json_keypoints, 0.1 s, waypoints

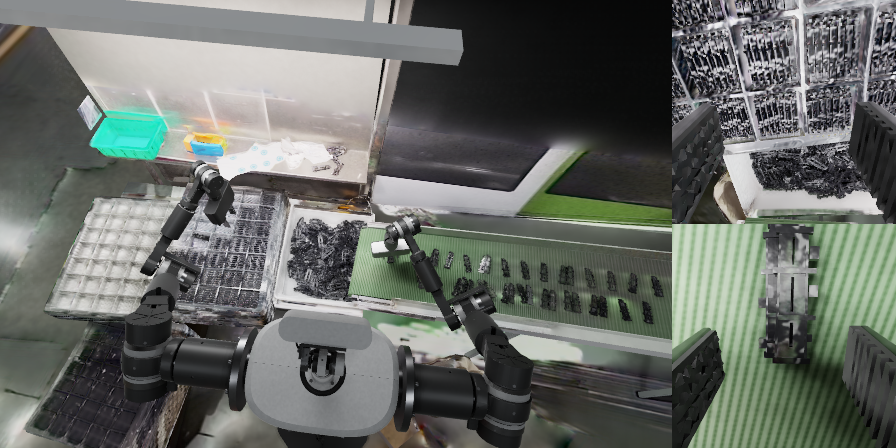R 525 -201 271, 18 -13 -97, 17 -97 16, 50. L 553 431 383, -4 -12 -99, 100 -9 -3, 55. Camera -97 -20 1582, 49 3 -87, 11 -99 2
{"right": {"points": [502.8, -185.7, 387.7, 518.8, -167.1, 265.1, 530.7, -235.6, 276.5]}, "left": {"points": [558.2, 445.5, 501.8, 590.5, 428.0, 381.6, 516.0, 434.8, 383.9]}}

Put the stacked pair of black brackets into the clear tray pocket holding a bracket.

{"right": {"points": [502.9, -188.8, 385.7, 518.7, -169.6, 263.4, 531.1, -236.6, 273.9]}, "left": {"points": [558.3, 445.6, 501.9, 590.4, 428.0, 381.7, 516.2, 434.9, 384.0]}}
